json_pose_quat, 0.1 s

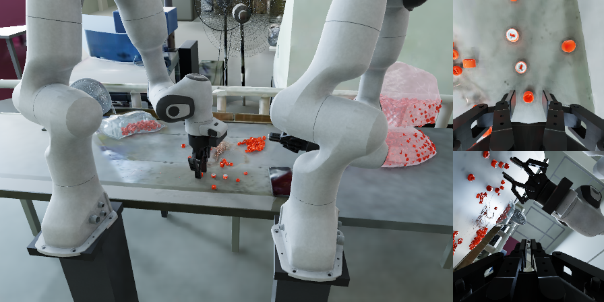R 296 -220 148, 27 96 0, -55 15 82, 6. L 261 24 23, 0 1 -100, -97 25 0, 36. Camera -701 -175 666, 86 10 -50, 12 -99 0
{"right": {"position": [0.296, -0.220, 0.148], "rotation": [0.301, -0.119, 0.695, 0.642], "gripper": 0.006}, "left": {"position": [0.261, 0.024, 0.023], "rotation": [0.003, -0.612, 0.791, 0.002], "gripper": 0.036}}

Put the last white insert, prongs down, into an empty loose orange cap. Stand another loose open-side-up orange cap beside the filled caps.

{"right": {"position": [0.295, -0.219, 0.149], "rotation": [0.299, -0.119, 0.696, 0.642], "gripper": 0.000}, "left": {"position": [0.261, 0.023, 0.048], "rotation": [-0.007, -0.613, 0.790, 0.002]}}
